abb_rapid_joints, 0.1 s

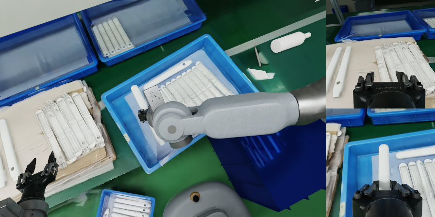R joints 6 80 -65 79 130 -13 63, 593 85 107, 49 12 -86, 8 -99 -10, 27. L joints 59 -5 8 -104 -87 10 -21, 557 456 162, 80 4 -60, -1 -100 -7, 54. Camera 364 103 760, 29 -12 -95, -41 -91 -1
T_ROB_R: MoveAbsJ [5.8,79.8,-65.5,78.7,129.7,-13.2,62.7], vmax, fine, tool0;
T_ROB_R: g_MoveTo 26.7;
T_ROB_L: MoveAbsJ [58.6,-4.9,8.0,-103.8,-87.0,10.3,-20.9], vmax, fine, tool0;
T_ROB_L: g_MoveTo 54.1;

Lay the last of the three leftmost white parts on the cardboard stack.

T_ROB_R: MoveAbsJ [5.7,80.5,-63.9,80.0,130.4,-8.4,65.5], vmax, fine, tool0;
T_ROB_R: g_MoveTo 0.0;
T_ROB_L: MoveAbsJ [58.8,-5.8,8.3,-108.0,-85.9,10.2,-25.8], vmax, fine, tool0;
T_ROB_L: g_MoveTo 56.0;
